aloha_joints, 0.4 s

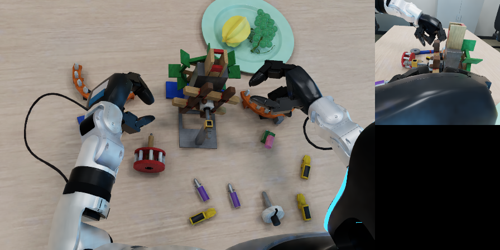R joints -45 -38 27 10 22 15 -3, 351 -54 140, 1 98 -20, 100 1 9, 24, tips -34 69 133, -34 98 125, -59 42 53. L joints -33 39 -12 7 2 23 -10, 323 147 99, -2 -85 -52, 100 0 -4, 25, tips 25 67 118, 25 100 120, 54 44 49. Camera 6 210 728, 41 -20 -89, -6 -98 19
[-0.578, 0.681, -0.215, 0.118, 0.036, 0.395, -0.176, 0.26, 0.025, 0.067, 0.118, 0.025, 0.100, 0.120, 0.054, 0.044, 0.049, -0.778, -0.665, 0.464, 0.181, 0.380, 0.267, -0.057, 0.25, -0.034, 0.069, 0.133, -0.034, 0.098, 0.125, -0.059, 0.042, 0.053]

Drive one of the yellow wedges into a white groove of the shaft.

[-0.357, 0.797, -0.085, -0.036, -0.034, 0.323, -0.219, 0.33, 0.025, 0.067, 0.118, 0.025, 0.099, 0.120, 0.054, 0.044, 0.049, -0.772, -0.735, 0.505, 0.125, 0.282, 0.230, -0.062, 0.23, -0.034, 0.069, 0.133, -0.034, 0.098, 0.125, -0.059, 0.042, 0.053]
